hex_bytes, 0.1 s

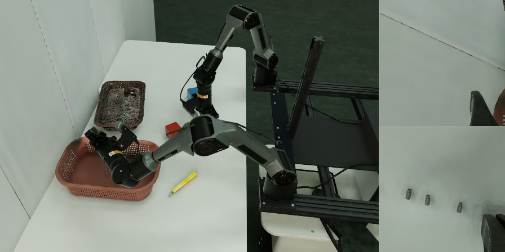R 73 944 1049, 6 100 5, -56 -1 83, 4. L -292 762 770, -55 9 83, 44 88 20, 29. Camera 968, 1 69 73, 100 -1 0

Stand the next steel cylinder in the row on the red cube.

82E80C7AF7E68E6797FCE85080B7EA8937E875AB29
